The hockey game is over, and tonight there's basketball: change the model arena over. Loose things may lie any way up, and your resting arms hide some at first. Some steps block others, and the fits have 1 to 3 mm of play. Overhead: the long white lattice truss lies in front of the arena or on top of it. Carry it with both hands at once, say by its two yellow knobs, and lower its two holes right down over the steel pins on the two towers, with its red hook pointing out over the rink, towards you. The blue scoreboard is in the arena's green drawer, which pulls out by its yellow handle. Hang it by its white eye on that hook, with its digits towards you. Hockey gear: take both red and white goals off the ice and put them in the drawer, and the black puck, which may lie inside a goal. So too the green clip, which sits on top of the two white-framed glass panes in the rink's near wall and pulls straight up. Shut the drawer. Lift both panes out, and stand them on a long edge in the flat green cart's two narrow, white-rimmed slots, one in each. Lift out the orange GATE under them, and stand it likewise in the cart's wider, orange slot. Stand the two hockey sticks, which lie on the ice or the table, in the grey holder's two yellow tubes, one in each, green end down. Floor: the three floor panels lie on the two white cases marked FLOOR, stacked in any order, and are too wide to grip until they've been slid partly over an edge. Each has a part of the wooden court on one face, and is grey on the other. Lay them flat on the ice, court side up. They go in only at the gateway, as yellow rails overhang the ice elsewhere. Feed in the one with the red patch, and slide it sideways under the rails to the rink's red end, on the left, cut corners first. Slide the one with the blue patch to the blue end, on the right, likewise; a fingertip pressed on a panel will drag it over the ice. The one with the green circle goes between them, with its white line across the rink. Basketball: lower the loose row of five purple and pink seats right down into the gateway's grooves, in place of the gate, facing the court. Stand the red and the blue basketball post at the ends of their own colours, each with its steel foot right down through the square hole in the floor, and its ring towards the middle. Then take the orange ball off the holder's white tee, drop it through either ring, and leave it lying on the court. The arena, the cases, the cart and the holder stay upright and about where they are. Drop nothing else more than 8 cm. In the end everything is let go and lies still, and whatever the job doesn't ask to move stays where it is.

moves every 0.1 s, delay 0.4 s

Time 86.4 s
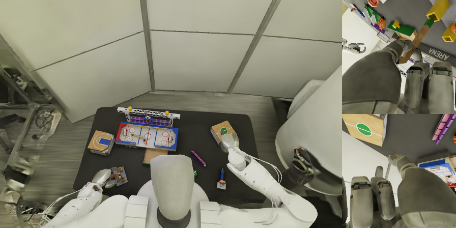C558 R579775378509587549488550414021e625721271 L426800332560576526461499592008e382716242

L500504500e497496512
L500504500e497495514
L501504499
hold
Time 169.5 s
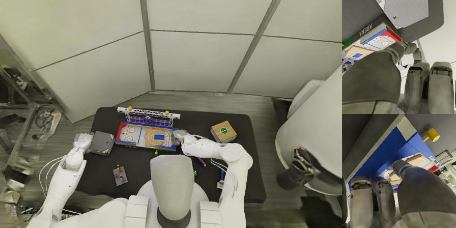C558 R503815396460591507485501401000e577725331 L385774377490586550485449585000e378728254

hold
hold
hold
R500496500
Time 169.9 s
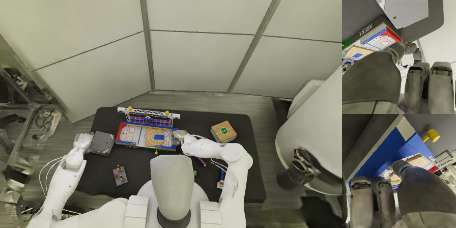C558 R503815395460592507485501401000e576724331 L385774377490586550485449585000e378728254

R500492500
R487486502
R474482503
R455486504
R442493505
R435496503500499501500
R435495503
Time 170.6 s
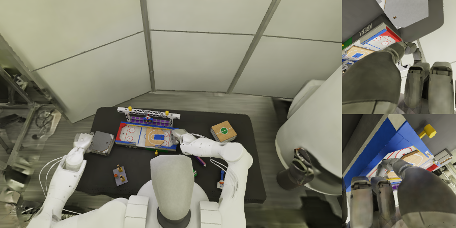C558 R502812396461592507485501401000e576723331 L385774377490586550485449585000e378728254

R459506501
R483518499
R496514500
R497505499
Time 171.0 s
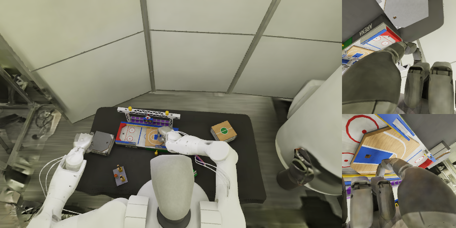C558 R477807398460592507484501401000e559725334 L385774377490586550485449585000e378728254

hold
hold
hold
hold
